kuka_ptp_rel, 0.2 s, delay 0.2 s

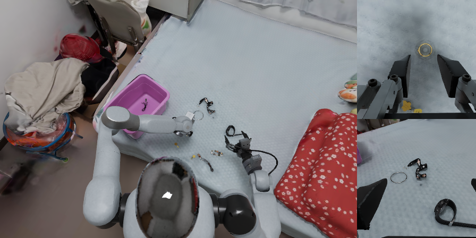R joints -105 60 53 117 31 -6 -21, 408 -334 222, 91 27 -31, 28 -96 0, 98. L joints -17 -84 87 -79 -132 26 -45, 473 -87 47, 23 -13 -97, -50 -87 0, 35. Camera -29 -13 1337, 42 -2 -91, 1 -100 2

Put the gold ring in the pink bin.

L: PTP_REL {A1 1.55, A2 -0.24, A3 -0.82, A4 1.51, A5 1.63, A6 0.68, A7 0.18}
L: GRIP(35.8)
